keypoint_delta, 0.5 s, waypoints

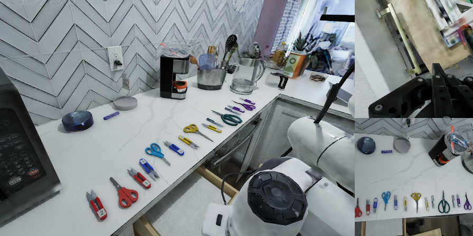R 175 537 180, 11 98 13, 39 8 -92, 0. Camera 478, 3 53 85, 100 -5 0

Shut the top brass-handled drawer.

R499506499499499510502501502
